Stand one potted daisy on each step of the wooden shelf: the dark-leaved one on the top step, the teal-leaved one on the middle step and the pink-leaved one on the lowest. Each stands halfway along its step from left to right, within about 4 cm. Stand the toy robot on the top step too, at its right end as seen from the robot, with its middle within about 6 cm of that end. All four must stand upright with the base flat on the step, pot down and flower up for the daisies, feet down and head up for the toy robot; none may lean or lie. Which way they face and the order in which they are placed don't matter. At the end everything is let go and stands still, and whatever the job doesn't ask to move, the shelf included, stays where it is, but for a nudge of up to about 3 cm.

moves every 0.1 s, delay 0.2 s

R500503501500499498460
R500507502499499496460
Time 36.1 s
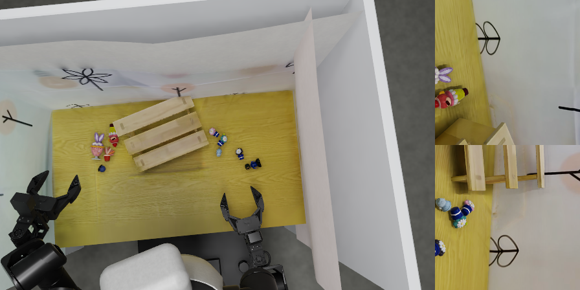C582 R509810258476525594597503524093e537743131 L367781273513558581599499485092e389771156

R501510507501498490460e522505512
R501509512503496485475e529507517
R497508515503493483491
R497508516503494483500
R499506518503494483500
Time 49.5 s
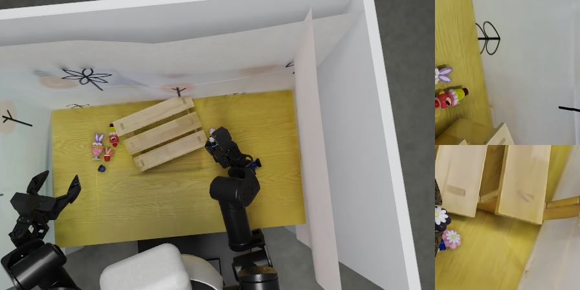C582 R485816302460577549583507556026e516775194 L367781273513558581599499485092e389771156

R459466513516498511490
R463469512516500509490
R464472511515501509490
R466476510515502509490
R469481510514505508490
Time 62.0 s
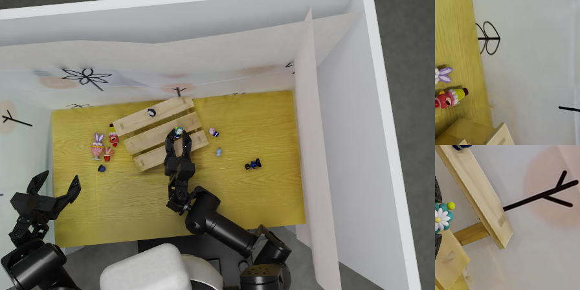C582 R458800307497535594594533491030e531774198 L367781273513558581599499485092e389771156

R482502500516492493490e496499512
R484502501516492492490
R486504501515493492490
R486505501516493493490
R489506501515494493490
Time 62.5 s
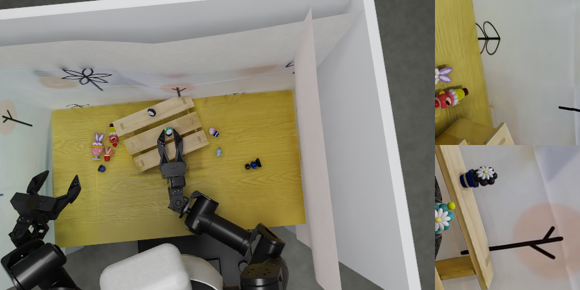C582 R449799308487507599597521512030e528774201 L367781273513558581599499485092e389771156

R493506501509496495490
R494504502507497496490
R493502501508497496490e488497516
R493505501508496496490e485496518
R494503502507496497490
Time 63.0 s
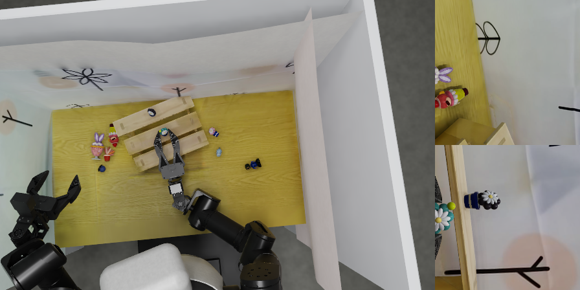C582 R445801307478488597597508523030e521774206 L367781273513558581599499485092e389771156

R495504501506498497490
R495504500506498498490
R497502501503499499490
R499501502
hold
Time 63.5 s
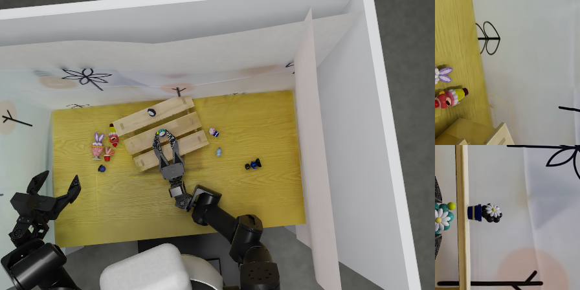C582 R442803307473478594596502528030e513772211 L367781273513558581599499485092e389771156

hold
hold
R500500501500500500515
R500500501500500500515
R500500501500500500513
R499500500500500500506
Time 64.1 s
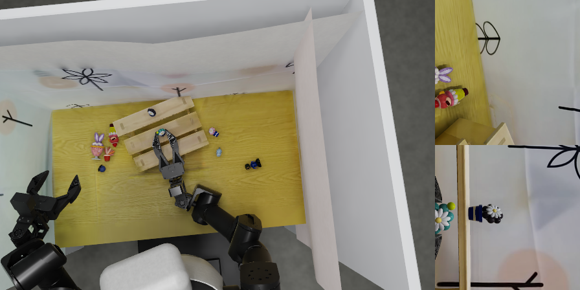C582 R442803307473478594596501528034e512772211 L367781273513558581599499485092e389771156

hold
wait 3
R502499496499501500500
R504499492498503501500
R516502484495507503500
R526506480493510503500
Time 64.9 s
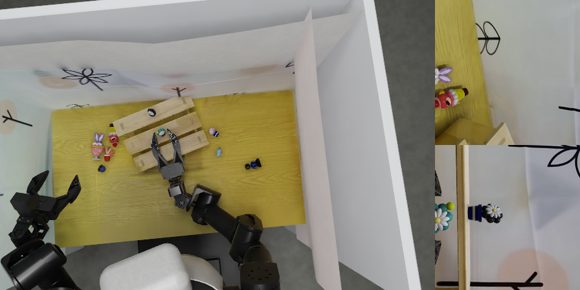C582 R443803307474479594596501526044e514772210 L367781273513558581599499485092e389771156

R525506482494509503500
R525506485494509502500
R530507487494510502500e520500490
R535509486494510503500e521500490
R520507490496505501500
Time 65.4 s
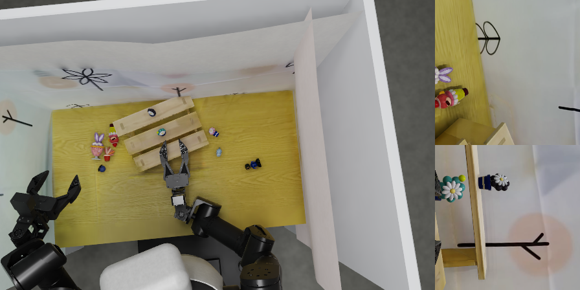C582 R454806299491488599599508510044e522774202 L367781273513558581599499485092e389771156

R521507489495506501500
R530508489493509502500
R535510487492510503500
R522506492496507502500
R522506491495507502500
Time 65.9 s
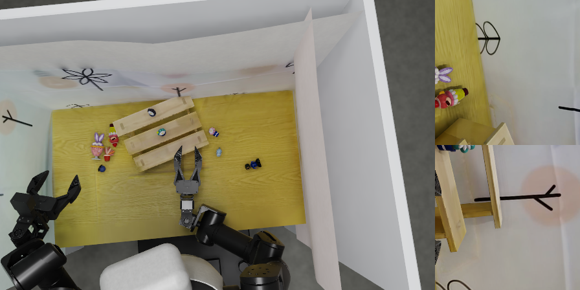C582 R468809293505498600599511495044e530774197 L367781273513558581599499485092e389771156

R530507489493510503500
R532508487493510503500
R531509487492511504500e507499477
R534510487491512505500e505498473
R527508489493510504500
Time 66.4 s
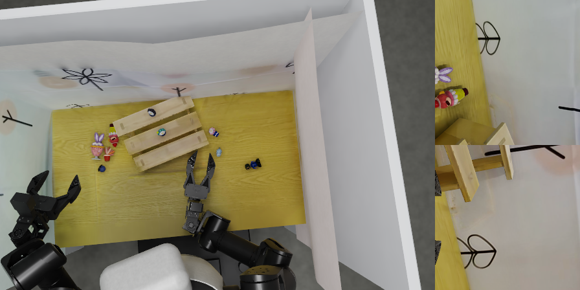C582 R482813288521509597596514478044e535773191 L367781273513558581599499485092e389771156

R527507489492511505500
R532509487490513507500
R532508487490514508500e500497475
R530509488490514509500e495498473
R528510488490515511500
